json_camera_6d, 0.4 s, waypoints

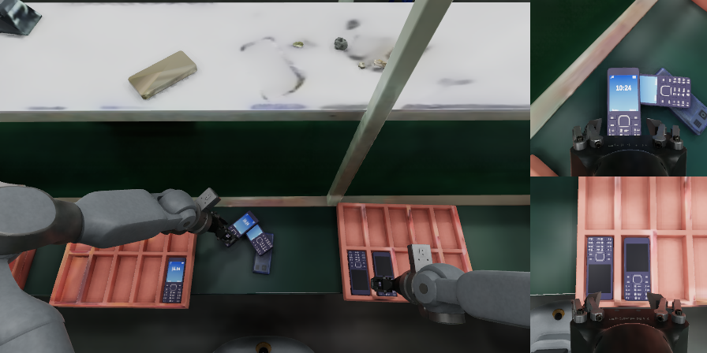R 333 298 879, 0 29 96, 100 3 -1, 71. L -106 177 1024, 39 32 87, 60 63 -50, 70. Camera 1024, 1 -47 -88
{"right": {"position": [0.333, 0.298, 0.879], "rotation": [0.035, -0.956, 0.291, 0.999, 0.032, -0.014], "gripper": 0.071}, "left": {"position": [-0.106, 0.177, 1.024], "rotation": [0.700, -0.713, -0.052, 0.602, 0.627, -0.495], "gripper": 0.070}}

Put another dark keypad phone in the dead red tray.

{"right": {"position": [0.333, 0.298, 0.879], "rotation": [0.035, -0.956, 0.291, 0.999, 0.032, -0.015], "gripper": 0.071}, "left": {"position": [-0.099, 0.178, 1.033], "rotation": [0.697, -0.715, -0.053, 0.603, 0.625, -0.495], "gripper": 0.071}}
